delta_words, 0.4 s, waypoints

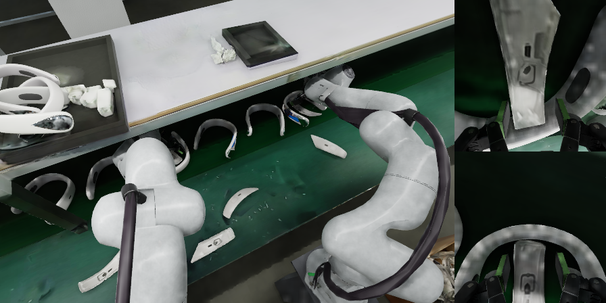R 375 924 913, -38 85 37, 68 -2 73, 64. L -242 936 548, 39 92 8, 58 -31 75, 64. Camera 952, 0 85 53, 100 0 0

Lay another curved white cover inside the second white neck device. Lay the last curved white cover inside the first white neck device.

R up 7 near 2 tipaway 2 tipleft 1 open 1 L right 1 up 9 near 1 tipaway 3 tipright 2 open 1
